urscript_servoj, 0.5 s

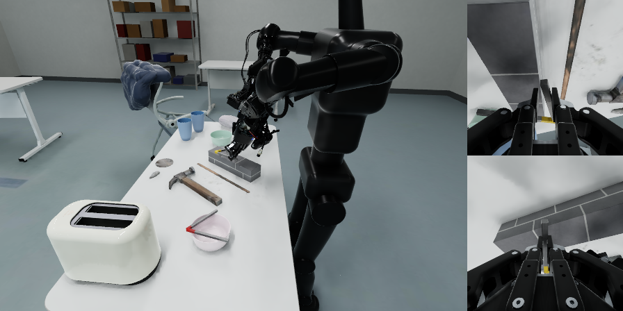R joints 93 -11 -29 92 -41 12 -33, 367 -57 98, 33 19 -93, -51 86 0, 8. L joints -77 17 13 -93 -117 21 -35, 370 34 90, 36 -31 -88, 64 76 0, 19. Camera 283 904 572, 8 -87 -48, -100 -10 0
servoj([1.6266, -0.1926, -0.5020, 1.6120, -0.7141, 0.2097, -0.5751]) # right
rq_move(232) # right
servoj([-1.3468, 0.2881, 0.2277, -1.6181, -2.0472, 0.3583, -0.6158]) # left
rq_move(201) # left

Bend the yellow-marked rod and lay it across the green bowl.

servoj([1.6718, -0.1828, -0.5642, 1.6113, -0.6762, 0.1821, -0.5276]) # right
rq_move(255) # right
servoj([-1.4891, 0.4755, 0.2669, -1.8458, -2.1288, 0.3595, -0.6288]) # left
rq_move(161) # left
